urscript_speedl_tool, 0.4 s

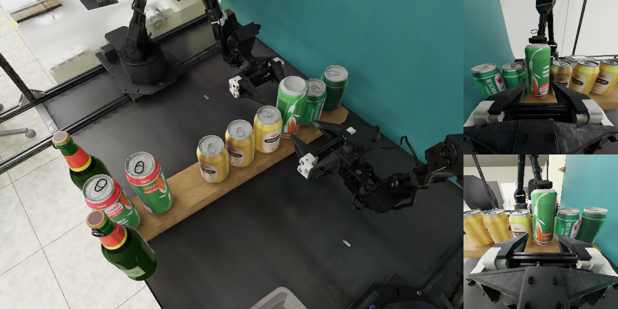R 154 587 452, -56 1 83, 83 2 56, 63. L 87 573 560, 53 -3 -84, -84 2 -53, 63. Camera 699, -3 83 55, 100 3 0

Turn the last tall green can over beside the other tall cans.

speedl(in_tool([-0.002, 0.000, -0.001, 0.00, 0.00, 0.00]), a=5) # right
rq_move(0) # right
speedl(in_tool([0.000, 0.000, 0.001, -0.01, 0.00, 0.00]), a=5) # left
rq_move(0) # left
